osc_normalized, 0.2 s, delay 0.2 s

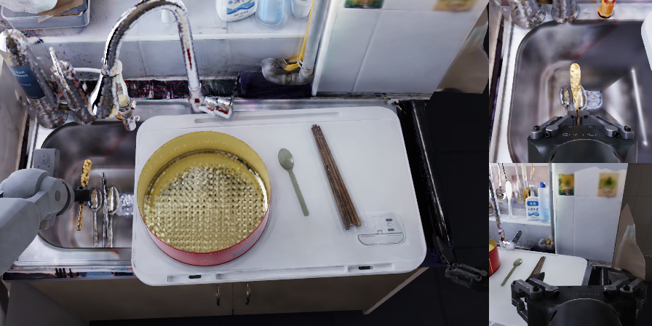R 421 -348 160, 93 24 -27, 25 -97 2, 102. L 614 405 -37, 42 -2 -91, -6 -100 0, 5. Camera 95 64 1095, 46 -2 -89, -5 -100 0

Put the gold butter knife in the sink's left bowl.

[0.000, 0.000, 0.000, 0.000, 0.000, 0.000, -1.00, 0.011, 0.000, -0.034, 0.002, 0.004, 0.003, 0.57]
